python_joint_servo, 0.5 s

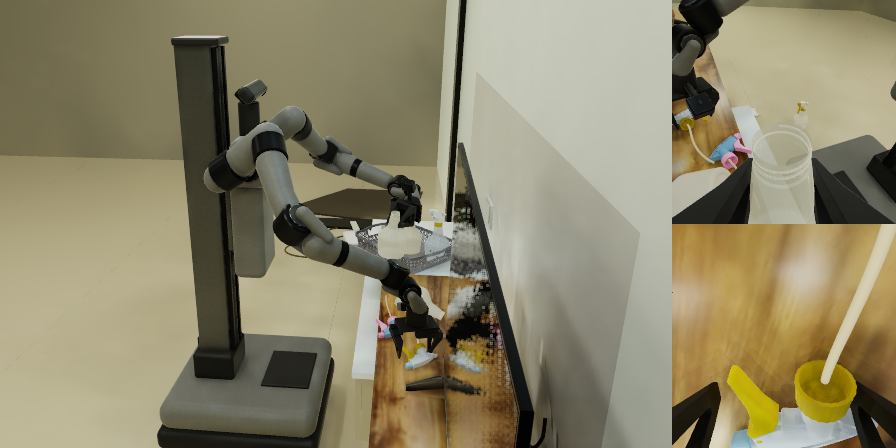R joints -36 43 -52 -77 -29 3 -64, 510 -257 18, -2 2 -100, 95 30 -1, 81. L joints -31 51 -39 -88 45 -12 -94, 443 99 251, -42 -88 -20, -91 41 11, 35. Torso joints 338. Base. Camera 454 -1679 892, -10 93 -34, 99 11 0
right.servo_j([-0.632, 0.755, -0.913, -1.340, -0.513, 0.046, -1.110])
right.gripper.move(0.081)
left.servo_j([-0.548, 0.887, -0.678, -1.530, 0.782, -0.205, -1.640])
left.gripper.move(0.035)
torso.move(0.338)
base.move(0.000, 0.000, 0.000)

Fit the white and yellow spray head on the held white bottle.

right.servo_j([-0.631, 0.754, -0.913, -1.341, -0.512, 0.047, -1.099])
right.gripper.move(0.025)
left.servo_j([-0.495, 0.933, -0.642, -1.464, 0.865, -0.252, -1.717])
left.gripper.move(0.000)
base.move(0.000, 0.000, 0.002)
